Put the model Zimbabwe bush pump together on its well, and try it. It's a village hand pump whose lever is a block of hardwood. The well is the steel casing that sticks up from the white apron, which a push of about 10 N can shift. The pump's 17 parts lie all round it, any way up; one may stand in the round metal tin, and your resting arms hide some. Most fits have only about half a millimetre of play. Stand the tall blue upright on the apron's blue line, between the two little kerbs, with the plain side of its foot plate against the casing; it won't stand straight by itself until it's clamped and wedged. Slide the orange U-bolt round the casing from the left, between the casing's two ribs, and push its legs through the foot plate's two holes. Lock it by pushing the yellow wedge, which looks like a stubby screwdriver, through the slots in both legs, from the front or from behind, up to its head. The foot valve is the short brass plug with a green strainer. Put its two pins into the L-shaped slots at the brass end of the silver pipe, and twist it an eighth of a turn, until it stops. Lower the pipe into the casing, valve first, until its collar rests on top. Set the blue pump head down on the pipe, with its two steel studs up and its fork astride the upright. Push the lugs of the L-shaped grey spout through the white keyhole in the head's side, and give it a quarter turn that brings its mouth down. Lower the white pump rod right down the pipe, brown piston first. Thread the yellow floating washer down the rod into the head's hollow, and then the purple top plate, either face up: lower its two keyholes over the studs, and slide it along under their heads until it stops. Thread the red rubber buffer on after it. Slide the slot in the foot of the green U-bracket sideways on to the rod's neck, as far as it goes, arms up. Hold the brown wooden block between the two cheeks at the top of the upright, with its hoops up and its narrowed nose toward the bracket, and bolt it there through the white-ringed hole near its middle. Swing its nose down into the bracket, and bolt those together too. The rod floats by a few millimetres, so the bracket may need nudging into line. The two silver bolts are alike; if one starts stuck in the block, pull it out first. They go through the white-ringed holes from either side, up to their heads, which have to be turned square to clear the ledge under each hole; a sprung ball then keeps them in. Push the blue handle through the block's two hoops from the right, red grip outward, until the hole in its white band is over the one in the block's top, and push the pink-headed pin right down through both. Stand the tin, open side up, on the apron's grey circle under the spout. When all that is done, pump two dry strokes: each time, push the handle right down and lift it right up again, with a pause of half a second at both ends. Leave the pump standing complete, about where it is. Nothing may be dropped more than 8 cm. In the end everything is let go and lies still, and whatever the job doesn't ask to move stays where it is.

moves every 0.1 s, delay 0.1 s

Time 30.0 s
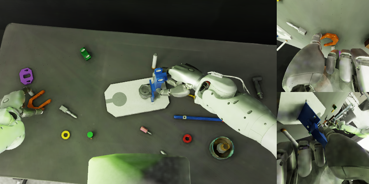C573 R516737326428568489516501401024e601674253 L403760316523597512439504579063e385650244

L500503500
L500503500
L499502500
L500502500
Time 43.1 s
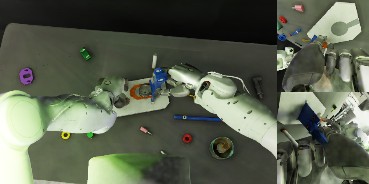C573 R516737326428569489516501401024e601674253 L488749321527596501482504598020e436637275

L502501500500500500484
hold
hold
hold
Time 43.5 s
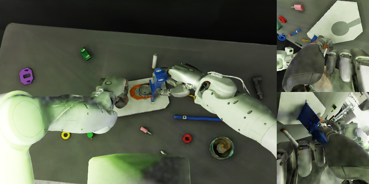C573 R516737326428569489516501401024e601674253 L489750321527596501482504598000e436638275

hold
L501500501
L503499501
L503500501
L503500501
L503499500
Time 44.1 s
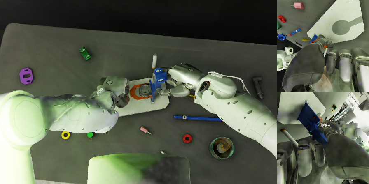C573 R516737326428569489516501401024e601674253 L490750322527596502482503598000e437638275

L503499500
L503499501
L503499501
L503500500
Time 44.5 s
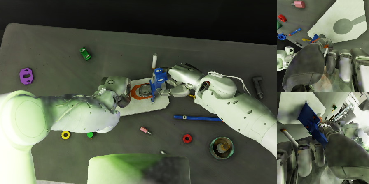C573 R516737326428569489516501401024e601674253 L491749322527596501482503598000e438638275

L503500500
L504500501
L504500501
R500501500 L503500500
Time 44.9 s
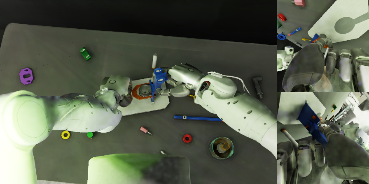C573 R516737326428569489516501401024e601674253 L493749322527596502482503598000e438638275

L503500500
L504500500
R500500500 L504500500
R500499500 L504501500
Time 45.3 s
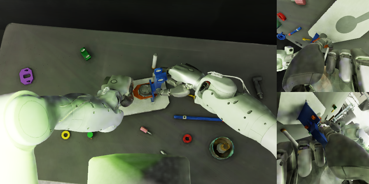C573 R516737326428568489516501401024e601674253 L494749323527596502482503598000e439638275

L503501500
L503500500
L503500500
L503500500
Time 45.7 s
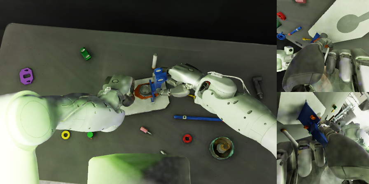C573 R516737326428569489516501401024e601674253 L495749323527596502482503598000e440638275

R500500500 L503500500
R500501500 L503500500
L503500500
L502500500
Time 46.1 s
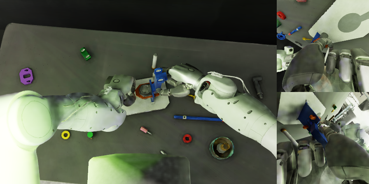C573 R516737326428569489516501401024e601674253 L495749323527596502482503598000e440638275

L502500499
L502500499
hold
L500500500
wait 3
L495499498
L489498497
L486489499
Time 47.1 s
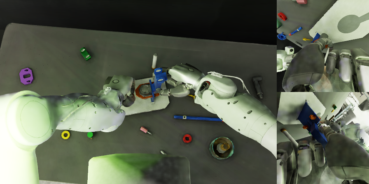C573 R516737326428569489516501401024e601674253 L494749322527596501483504598000e439638275

L485480498
L493480500502499494514
L501484502503499489508
L509482503505499481514
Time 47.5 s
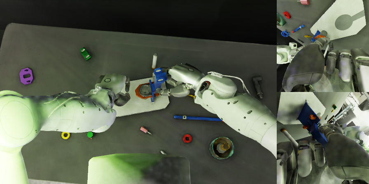C573 R516737326428568489516501401024e601674253 L491742322533594503482503598005e432634273

L515478504507499473512
L516477504507499470518
R500500500 L517476504508499469514
L516477505508498469517
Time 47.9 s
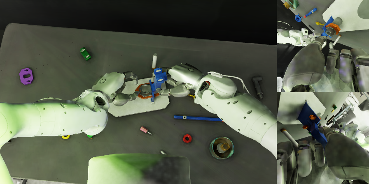C573 R516737326428568489516501401024e601674253 L498732323568572510484502599025e418644270

L516478505507498470512
L513482503505499475505
L510486502504499480500
L507491502503499487500e495531488
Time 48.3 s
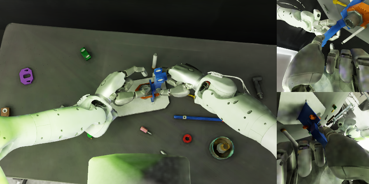C573 R516737326428568489516501401024e601674253 L506722324592536516483500598038e410661266

L504496501502499492500e495525489
L500500501500499496500
hold
hold
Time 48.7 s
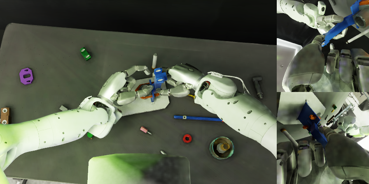C573 R516737326428568489516501401024e601674253 L507720325595526517482500598038e409670263

hold
L504502502
L510503503
L514503503
L516504504e509514500
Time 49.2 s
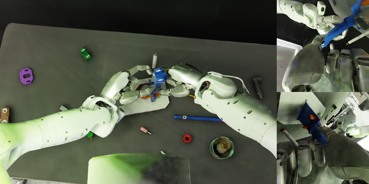C573 R516737326428568489516501401024e601674253 L511721326595526517482500598038e411672264

L513504503500500500496e507515498
L509504501
L505502501500500500463
L501501500500500500465
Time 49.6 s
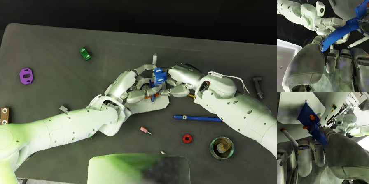C573 R516737326428569489516501401024e601674253 L515722326595525517482500598031e414675264

L500500500500500500478
R500499500 L500500500500500500478
L499500500500499500478
hold
hold
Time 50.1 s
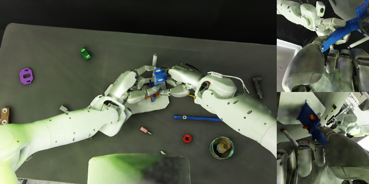C573 R516737326428569489516501401024e601674253 L515722326595525517482500598024e414675264

R500500500
hold
R500500500500500501518
R500500500500500501518
R500500500500500500514
hold
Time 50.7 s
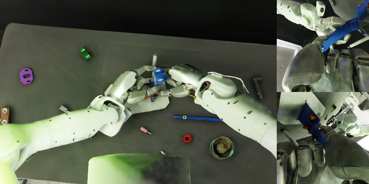C573 R516737326428568489516501401036e601674253 L515722326595525518482500598024e414675264

hold
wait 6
R507498501
R514496503
R523494505
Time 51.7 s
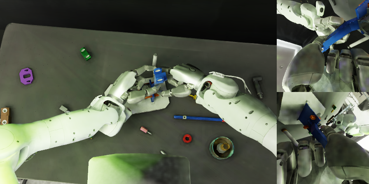C573 R518737326428568489516501401037e602673252 L515722326595525518482500598024e414675264

R529493505500501499500
R530501502500506496500
R529509499500510493500
R538518496499516489495
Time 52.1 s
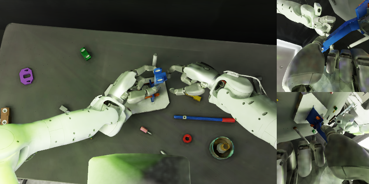C573 R530736327430571493510500401037e607670248 L515722326595525518482500598024e414675264

R546524495499522486495
R547525495499522486495
R544523494498520487500
R535518495499516489500
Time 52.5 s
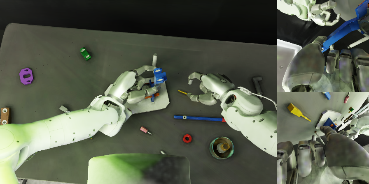C573 R549746324446584510480499402032e614667239 L515722326595525518482500598024e414675264

R528514496499512491500
R518510498499508494500
R511506499500505497500
R505503499
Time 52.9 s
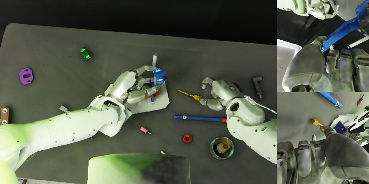C573 R559751323458589516464500407031e616667236 L515722326595525518482500598024e414675264

hold
hold
hold
R498505498
R495509496500502500500
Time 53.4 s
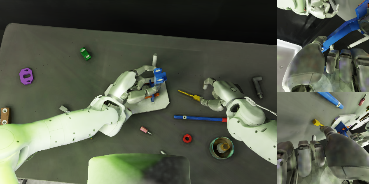C573 R560752322459590517463501407031e616667236 L515722326595525518482500598024e414675264

R492515495
R490519494500502499500
R493515497500502499494
R496509500500500500494
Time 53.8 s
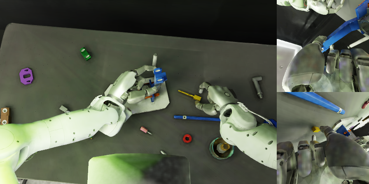C573 R556759320460590518460501409027e614670238 L515722326595525518482500598024e414675264

R498504501
hold
hold
hold
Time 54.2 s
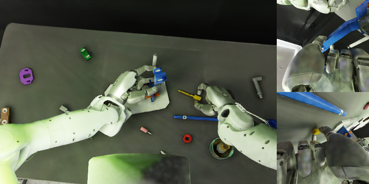C573 R556760321460590518460501408025e613671239 L515722326595525518482500598024e414675264

R500501500
R500502500
R500503500
R500503500
R499502499
R499502499
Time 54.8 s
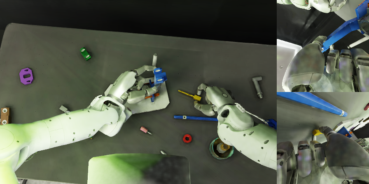C573 R556761321460590518460501408025e612672239 L515722326595525518482500598024e414675264

hold
hold
hold
hold
R501500500499500500476
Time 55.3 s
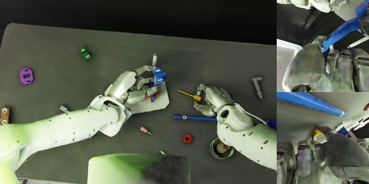C573 R556761320460590518460501408025e612672239 L515722326595525518482500598024e414675264

R500500500499500500476
R500500500500500500492
R500500500500500500492
R500500500500500500492
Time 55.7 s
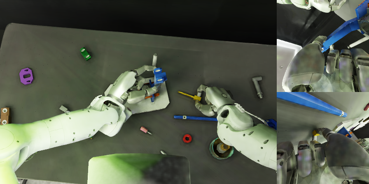C573 R556761320460590518460501408011e613672239 L515722326595525518482500598024e414675264

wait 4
R500493500
R500486500
R499483496498502502492
R496484492497503504492
R490486481493507510492
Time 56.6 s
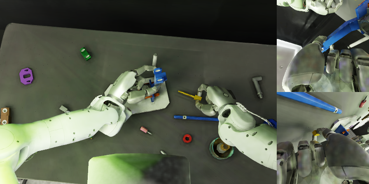C573 R555756319458589517458498409011e615669237 L515722326595525518482500598024e414675264

R485488471488511515492
R481489468485514519492
R477488467483516522492
R477490470483516522492
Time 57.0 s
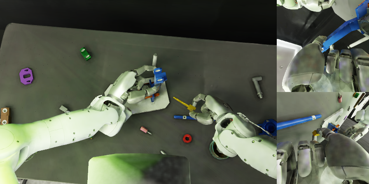C573 R546750307438578510447469421011e618667231 L515722326595525518482500598024e414675264

R478492474483516522492
R477493480483516522492
R477495484483516522492
R477497489483516523492
